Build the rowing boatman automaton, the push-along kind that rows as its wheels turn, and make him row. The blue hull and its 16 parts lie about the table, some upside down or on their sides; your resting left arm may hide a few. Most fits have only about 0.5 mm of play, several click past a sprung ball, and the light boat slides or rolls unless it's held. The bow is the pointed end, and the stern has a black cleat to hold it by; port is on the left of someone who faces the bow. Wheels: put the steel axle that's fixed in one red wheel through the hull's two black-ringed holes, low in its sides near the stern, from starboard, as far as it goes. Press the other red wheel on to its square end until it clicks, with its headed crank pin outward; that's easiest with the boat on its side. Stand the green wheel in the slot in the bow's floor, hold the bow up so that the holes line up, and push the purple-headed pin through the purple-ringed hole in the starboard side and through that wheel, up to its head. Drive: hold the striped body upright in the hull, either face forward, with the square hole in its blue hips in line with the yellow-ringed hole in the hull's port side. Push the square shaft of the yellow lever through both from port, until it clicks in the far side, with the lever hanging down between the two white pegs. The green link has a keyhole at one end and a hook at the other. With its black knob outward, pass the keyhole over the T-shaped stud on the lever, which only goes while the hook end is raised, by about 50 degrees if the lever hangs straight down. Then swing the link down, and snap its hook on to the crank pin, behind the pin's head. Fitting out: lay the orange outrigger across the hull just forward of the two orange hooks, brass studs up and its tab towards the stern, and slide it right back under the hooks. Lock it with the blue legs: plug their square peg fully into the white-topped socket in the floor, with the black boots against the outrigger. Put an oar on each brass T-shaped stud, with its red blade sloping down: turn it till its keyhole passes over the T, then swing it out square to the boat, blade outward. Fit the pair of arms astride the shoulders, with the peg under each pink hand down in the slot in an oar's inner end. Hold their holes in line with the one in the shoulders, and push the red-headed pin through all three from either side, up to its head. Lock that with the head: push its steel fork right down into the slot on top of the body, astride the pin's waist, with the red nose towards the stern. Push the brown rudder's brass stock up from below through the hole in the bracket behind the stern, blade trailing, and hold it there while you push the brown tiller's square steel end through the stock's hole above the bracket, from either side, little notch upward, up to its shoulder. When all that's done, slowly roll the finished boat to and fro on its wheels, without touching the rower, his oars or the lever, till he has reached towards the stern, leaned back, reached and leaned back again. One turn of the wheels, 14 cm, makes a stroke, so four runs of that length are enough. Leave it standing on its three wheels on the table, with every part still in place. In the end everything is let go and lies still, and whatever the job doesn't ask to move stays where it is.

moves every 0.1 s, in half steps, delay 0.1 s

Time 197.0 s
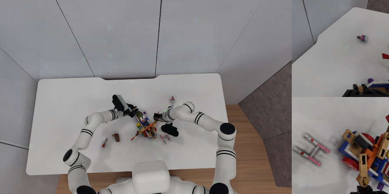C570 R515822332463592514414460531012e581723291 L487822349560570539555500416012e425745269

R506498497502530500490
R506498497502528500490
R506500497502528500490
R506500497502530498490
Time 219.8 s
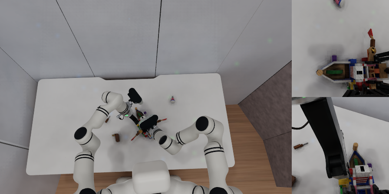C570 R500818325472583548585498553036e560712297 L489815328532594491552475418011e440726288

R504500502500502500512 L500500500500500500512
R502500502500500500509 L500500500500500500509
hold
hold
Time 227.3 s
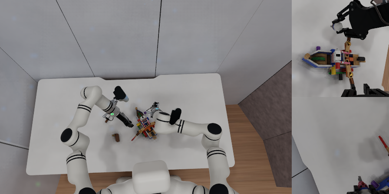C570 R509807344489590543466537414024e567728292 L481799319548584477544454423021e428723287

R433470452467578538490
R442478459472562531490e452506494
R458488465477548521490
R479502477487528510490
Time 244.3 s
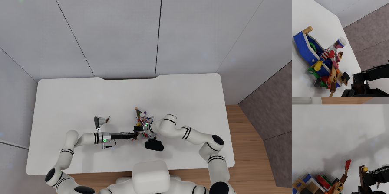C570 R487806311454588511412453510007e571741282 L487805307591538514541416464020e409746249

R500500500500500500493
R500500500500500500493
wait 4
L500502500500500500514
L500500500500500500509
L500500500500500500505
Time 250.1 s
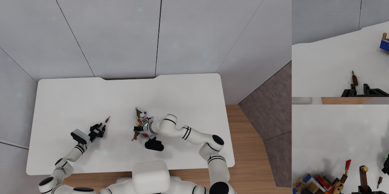C570 R487806311454588511412453510008e571741282 L437831327545550574586500448021e404744240

L507502513
L506502515500498500500
L506502515
L507500513
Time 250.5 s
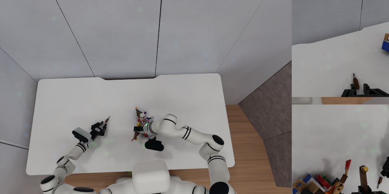C570 R487806311454588511412453510008e571741282 L438832329544550574586500449021e405745241

L509502513
L505506513
L507506513
L507504511
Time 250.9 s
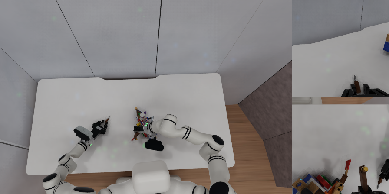C570 R487806311454588511412453510008e571741282 L439833332544550575586500449021e406746244

L507506509
L507506511
L507506509
L507504509
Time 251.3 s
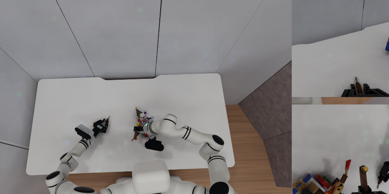C570 R487806311454588511412453510008e571741282 L440834334544550575586500449021e408747245

L505506507
L505504505
L504502500
hold
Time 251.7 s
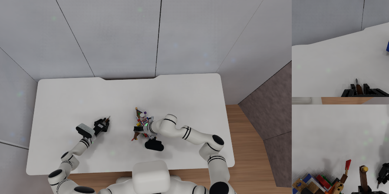C570 R487806311454588511412453510008e571741282 L441834335544550575586500449021e410748247

hold
hold
L500502498498500500480
L500500498498500500480
L498500500500500502491
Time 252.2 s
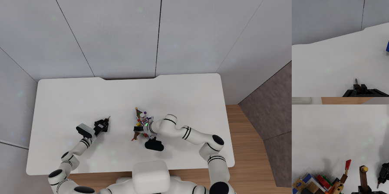C570 R487806311454588511412453510008e571741282 L442835335544550574586499449010e410748247

L496500500500500502492
L498500500500500500492
hold
hold
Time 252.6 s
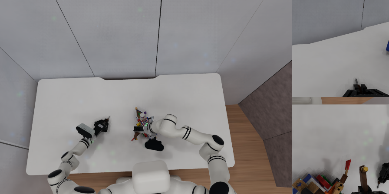C570 R487806311454588511412453510008e571741282 L441835335544550574586500449010e410748247

hold
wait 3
R515502496506484499493 L500494500
R529504491513468495493 L500488500
R556510485527438491493 L500474498
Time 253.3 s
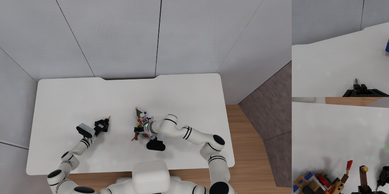C570 R488806310454588509411453500008e574740282 L442834335544550574586500449010e408747246

R573512481539410491493 L502462496
R568510488531426492493 L531442480500506500491
R553506496523448493493 L557432464500514500491
R541506493523450495493 L584430452500520498491
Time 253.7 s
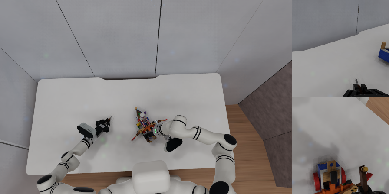C570 R500809306455589504425466443008e584737282 L447825332547551572584500446010e401742241

R539508491523450497493 L597438443500522500491
R552510486531428496493 L606450438502522500491
R565514482539406493493 L606460438502522498491
R568516486541408493493 L606478438500524498491e501500506
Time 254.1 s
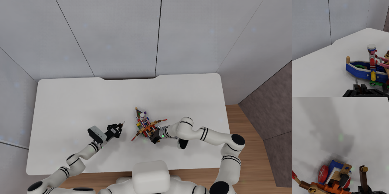C570 R509811303457590501465485407008e592733281 L468813321558550565574500433010e397737235

R562514487541410495493 L608490438500524498491e509510513
R556516485539412495493 L610504441499522494491
R552516486539416497493 L616514441501522494491
R544516487537422496493 L599526449502520496491
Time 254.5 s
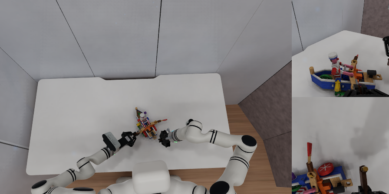C570 R521814299461592500535515408008e601727279 L490813308569549554562500421010e399740237

R542516489535428496493 L584532458502518496491
R533516492535430496493 L549530476500510498491
R531518492535434494493 L525522491
R521518492533440494493 L508514499
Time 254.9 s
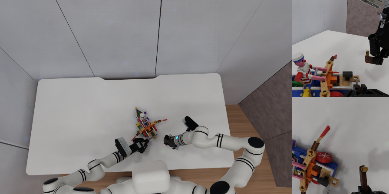C570 R528818296463593503579533448008e606723276 L503819301574547547554499416010e406747239

R515516492531444494493 L504508498e505502511
R509516493529448493493 Le501498512
R505518495527452493493
R498520496525456491493
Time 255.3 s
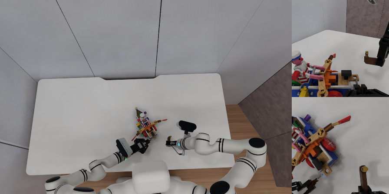C570 R532823295466594509593535492008e607722275 L505820300575547547554499416010e407747240

R491520495523460491493
R483520494522464488493
R478520495520468486493
R470520494518470486493
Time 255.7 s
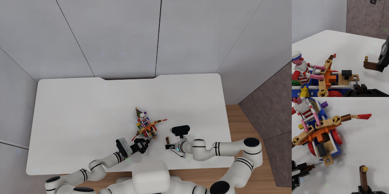C570 R532827294471594516594525524007e604726276 L504820300575547547554499416010e407747240

R466520496516472486493
R462520499514474484493
R458520501512474481493
R453518502508478485493
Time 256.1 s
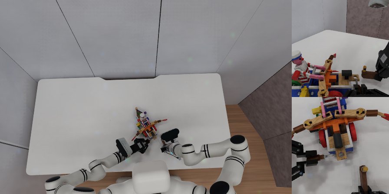C570 R527832294480595522590509543008e594732280 L504820300575547547554500416010e407747240

R453516506505482489493
R465510510503490492493
R473506511
R485502510
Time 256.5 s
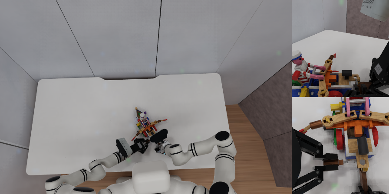C570 R520835296485596524586500552008e582734285 L504820300575547547554500416010e407747240

R491500507
R494500501
R496500500
hold
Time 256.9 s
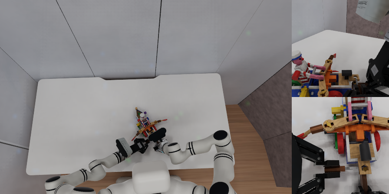C570 R519835298485596524585500552008e580734285 L504820300575547547554500416010e407747240

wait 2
R496498498500498500493
R496498498
R496496498
R498494498
R498494500
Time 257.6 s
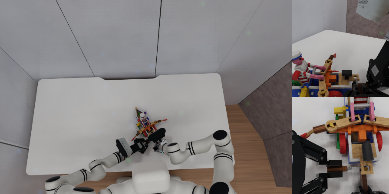C570 R518835297485596524585500553008e579734286 L504820300575547547554500416010e407747240

R500494500
R502492502
R504492502
R502490504
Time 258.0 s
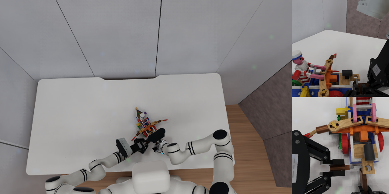C570 R518833297485596523585500553008e579734286 L504820300575547547554500416010e407747240

R502486504
R502486504
R502488504
R502492504
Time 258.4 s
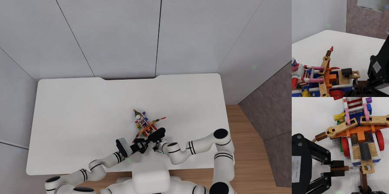C570 R518831297485596523585500553008e580732287 L504820300575547547554500416010e407747240

R502492504
R504492502
R502494502
hold
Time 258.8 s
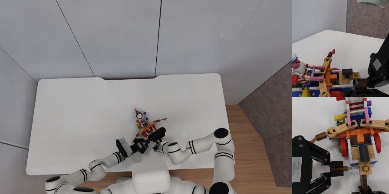C570 R518830297485596523585500553008e580732287 L504820300575547547554500416010e407747240

R500498504
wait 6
R504502500
R506504501
R506504501
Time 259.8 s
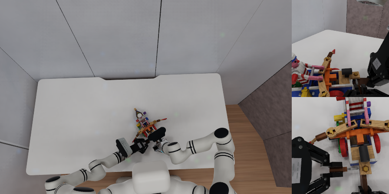C570 R518830297485596524585500553008e580731287 L504820300575547547554500416010e407747240

R506506501
R508506501
R508506501
R506508501
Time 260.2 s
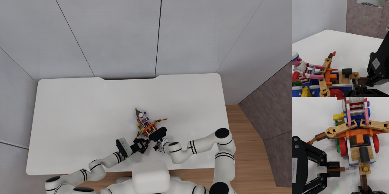C570 R519830298485596524585500553008e581731287 L504820300575547547554500416010e407747240

R504510498498498498493
R504506498
R502504498
R500502498
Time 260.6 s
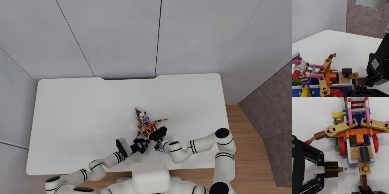C570 R519831298485596523585500553008e581731287 L504820300575547547554500416010e407747240

R502502496
R502502496
R500502496
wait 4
R500500500 L504500500
R502500502 L506500501496498502491
R502498502500498502493 L508500501494496501491
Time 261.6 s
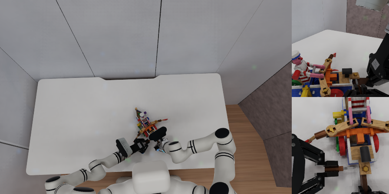C570 R520831298485596523585500553008e581731287 L504821300574548547554499416010e407748240

R502496500 L510498501496496500491
R504494502 L510500499496496500491
R502494502500498500493 L510498499494496499491
R502494502 L508498499
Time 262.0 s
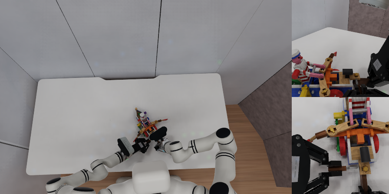C570 R520831298484596523584501554008e582730287 L506821301573550547556497417010e408749239

R502492504
R500494504
R500496504
hold
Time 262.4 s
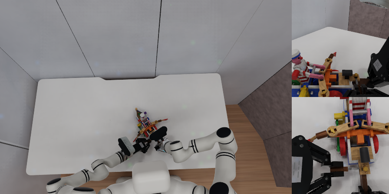C570 R520830298484596522583501555008e582730288 L506820301573550547556496417010e409749239

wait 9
L502500502502502500491
L504500502
L506500503
L506500503
